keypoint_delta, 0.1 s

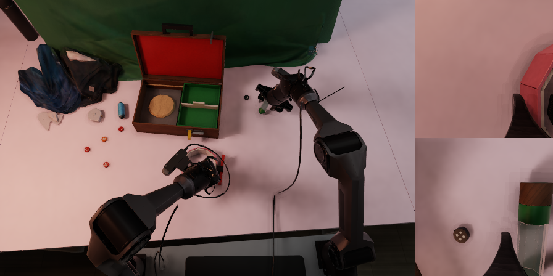R 206 883 549, -15 94 29, 83 28 -48, 45. L -80 865 256, -28 93 23, 65 0 76, 26. Camera 903, -2 91 42, 100 2 0

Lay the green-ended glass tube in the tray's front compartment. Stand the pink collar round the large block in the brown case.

R500500500 L500500500497500497503500503
